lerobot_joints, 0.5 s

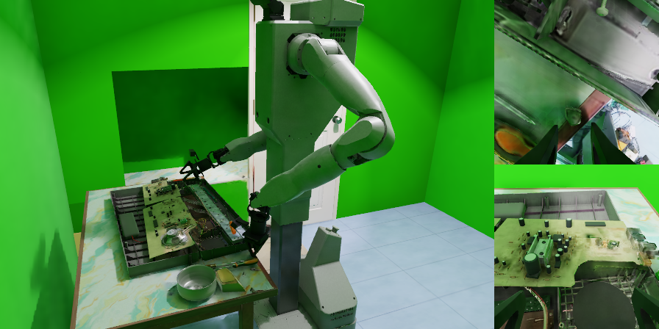R joints 28 -3 -2 103 -3 -7 -1, 446 -262 116, 92 -4 -38, -4 -100 1, 89. L joints 3 65 -55 -102 30 45 11, 308 348 21, 8 -7 -99, -79 -61 -2, 28. Torso joints -46. Base. Camera 742 1428 791, -33 -88 -34, -94 35 0
{"right_j1.pos": 28.4, "right_j2.pos": -3.1, "right_j3.pos": -2.4, "right_j4.pos": 102.9, "right_j5.pos": -3.5, "right_j6.pos": -7.0, "right_j7.pos": -0.5, "right_grip.pos": 99, "left_j1.pos": 3.4, "left_j2.pos": 65.5, "left_j3.pos": -55.4, "left_j4.pos": -101.7, "left_j5.pos": 29.5, "left_j6.pos": 45.3, "left_j7.pos": 11.4, "left_grip.pos": 31, "t1.pos": -46.4, "forward.pos": 0.0, "left.pos": 0.0, "turn_left.pos": 0.0}

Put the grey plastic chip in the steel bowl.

{"right_j1.pos": 28.4, "right_j2.pos": -3.1, "right_j3.pos": -2.4, "right_j4.pos": 102.9, "right_j5.pos": -3.5, "right_j6.pos": -7.0, "right_j7.pos": -0.5, "right_grip.pos": 99, "left_j1.pos": 3.6, "left_j2.pos": 65.3, "left_j3.pos": -55.4, "left_j4.pos": -101.5, "left_j5.pos": 29.4, "left_j6.pos": 45.2, "left_j7.pos": 11.4, "left_grip.pos": 30, "t1.pos": -46.4, "forward.pos": -0.3, "left.pos": 0.0, "turn_left.pos": 0.0}
